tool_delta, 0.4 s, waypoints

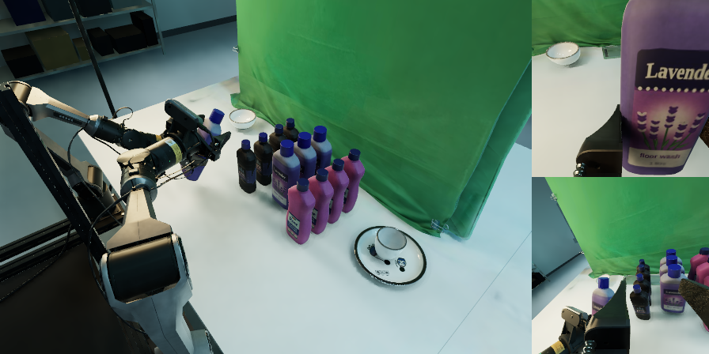R -126 431 632, 52 16 84, 80 24 -55, 74. L -218 643 798, 75 55 37, 45 -3 -89, 85. Camera 771, 0 68 73, 100 0 0

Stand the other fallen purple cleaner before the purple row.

R513449516501507485499 L559513490503532500460
